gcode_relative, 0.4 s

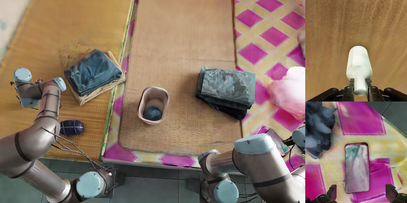R 304 -731 139, 0 0 -100, -63 78 0, 87. L 464 850 116, -9 49 -87, -99 -17 1, 23. Camera 70 29 1253, 34 2 -94, 6 -100 0

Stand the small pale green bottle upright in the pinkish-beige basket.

T1 G91 G1 X0.0 Y0.0 Z0.0 A0.0 B0.0 C0.0 S87.6
T2 G91 G1 X0.6 Y-30.3 Z61.1 A0.1 B-0.1 C0.0 S0.0
